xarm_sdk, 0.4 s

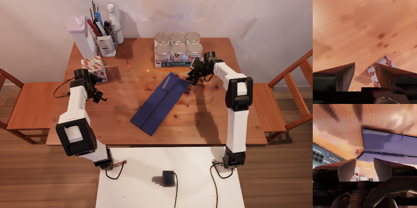R 514 -133 61, 28 60 -75, -92 40 -2, 35. L 324 397 142, 38 16 -91, 33 90 30, 35. Camera -169 39 958, 48 2 -88, 2 -100 -2
right.set_servo_cartesian([513.8, -132.5, 61.5, -178.5, 41.0, -112.7])
right.set_gripper_position(345)
left.set_servo_cartesian([324.0, 396.9, 141.9, 162.0, 17.0, 154.1])
left.set_gripper_position(348)

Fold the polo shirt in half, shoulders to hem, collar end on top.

right.set_servo_cartesian([513.6, -129.6, 43.9, -179.8, 41.6, -113.3])
right.set_gripper_position(356)
left.set_servo_cartesian([329.0, 416.4, 141.0, 162.2, 16.3, 152.2])
left.set_gripper_position(360)
